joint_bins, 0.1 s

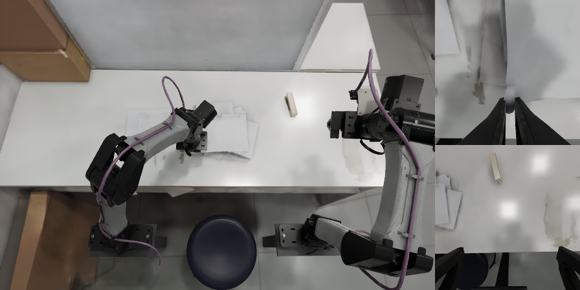R joints -14 75 90 -79 -6 -11, 276 -356 310, 44 0 -90, -2 -100 -2, 90. L joints -38 115 80 -53 -3 -38, 303 81 59, 7 1 -100, -1 -100 -1, 9. Camera -28 8 952, 36 -2 -93, -1 -100 1

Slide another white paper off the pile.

128 128 128 128 128 128 255 128 128 128 128 128 128 0
